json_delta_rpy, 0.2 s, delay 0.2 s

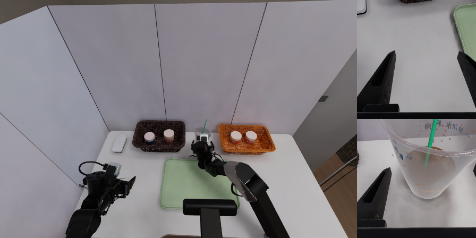R 524 -40 62, 93 -4 -35, -4 -100 1, 96. L 245 308 185, 80 -15 -58, -18 -98 1, 73. Camera -76 57 858, 70 4 -71, 4 -100 -2

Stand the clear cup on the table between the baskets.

{"right": {"position": {"x": -17.9, "y": 2.1, "z": 9.7}, "rotation": {"roll": 0.0, "pitch": -0.1, "yaw": 0.3}}}
